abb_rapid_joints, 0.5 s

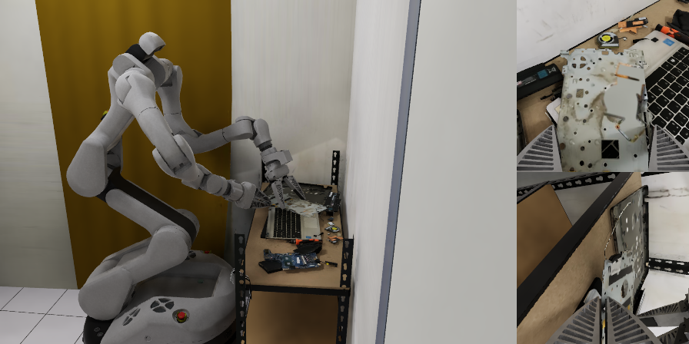R joints 7 -50 -121 -124 -34 -42 -4, 442 68 40, 60 63 -49, 28 41 87, 5. L joints 45 1 14 -112 56 66 -70, 547 66 49, 47 -37 -80, -63 -77 -2, 110. Camera 603 -1764 845, -10 93 -34, 99 11 0
T_ROB_R: MoveAbsJ [7.3,-50.2,-121.1,-124.0,-34.2,-42.2,-4.4], vmax, fine, tool0;
T_ROB_R: g_MoveTo 4.8;
T_ROB_L: MoveAbsJ [44.8,0.5,14.4,-111.8,55.5,66.5,-69.8], vmax, fine, tool0;
T_ROB_L: g_MoveTo 109.6;

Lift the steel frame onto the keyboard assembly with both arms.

T_ROB_R: MoveAbsJ [1.3,-53.1,-120.5,-129.9,-34.1,-55.6,-6.6], vmax, fine, tool0;
T_ROB_R: g_MoveTo 1.3;
T_ROB_L: MoveAbsJ [39.7,2.5,21.6,-106.1,48.6,63.8,-68.6], vmax, fine, tool0;
T_ROB_L: g_MoveTo 97.9;
